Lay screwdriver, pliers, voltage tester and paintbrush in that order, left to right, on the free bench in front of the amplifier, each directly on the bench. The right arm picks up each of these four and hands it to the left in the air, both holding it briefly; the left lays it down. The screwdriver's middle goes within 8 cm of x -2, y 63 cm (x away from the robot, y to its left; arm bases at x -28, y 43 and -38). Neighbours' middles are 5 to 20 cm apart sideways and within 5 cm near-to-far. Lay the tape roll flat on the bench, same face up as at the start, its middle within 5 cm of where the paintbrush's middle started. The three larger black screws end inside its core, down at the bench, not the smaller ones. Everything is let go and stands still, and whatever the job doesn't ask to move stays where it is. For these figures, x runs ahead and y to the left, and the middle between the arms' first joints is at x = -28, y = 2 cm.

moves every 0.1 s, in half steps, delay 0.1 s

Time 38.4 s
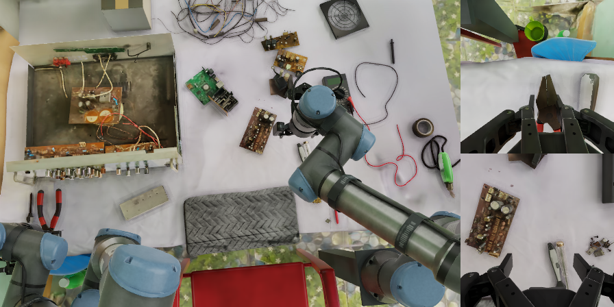C578 R548789325500600500600500504088 L362800251500600500400500494031

R549550475500474500500
R541540478500480500500
R530528483500484500500
R519516490500490500500
R507506495
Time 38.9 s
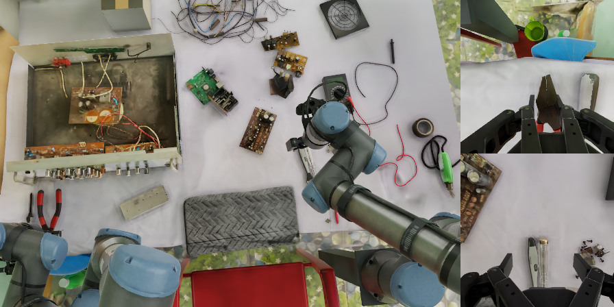C578 R558799320500600500598500522088 L362800251500600500400500494031

hold
hold
hold
hold
R500504500497500510460 L502504500
R500506498496500518460 L502508500
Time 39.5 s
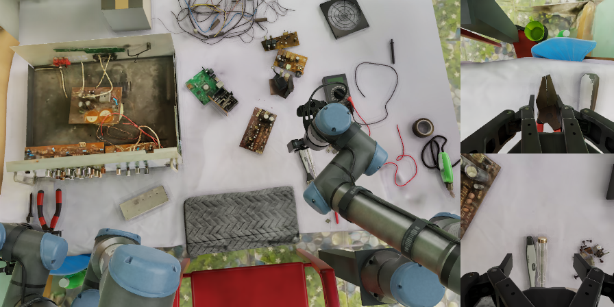C578 R558799320500600500597500523087 L362800251500600500400500494031

R502510498493500523460 L504512500
R502508498496500516460 L504510500
R502506498497500514474 L504508500
R502506496497500514484 L502508500
R502506498496500516500 L504508500
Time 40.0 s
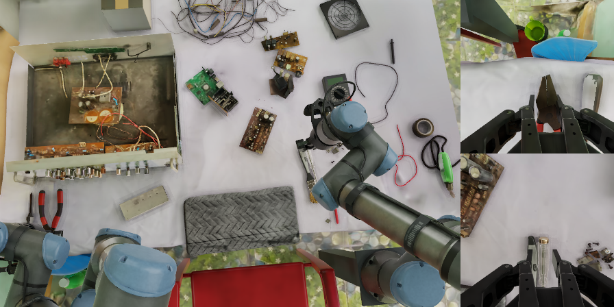C578 R558800319486599497596514523030 L362802251500600500400500494031

R502508498497500514500 L504508500
R500506498497500512500 L504508500
R502506498497500508500 L502506500
R500504498 L502504500
R502506500 L502504500
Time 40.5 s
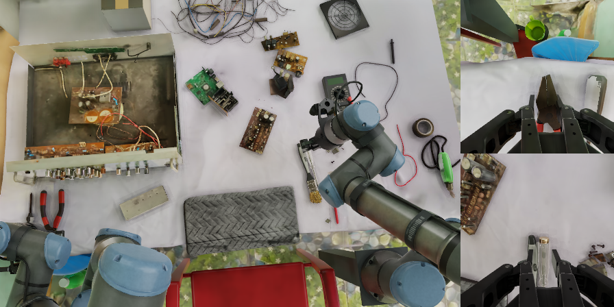C578 R558801319477597495594524523029 L363803251500600500400500494031

R500506500 L502504500
R500508500 L502506498
R500508500 L502504500
R500508498 L504506500
R500508498 L502504500
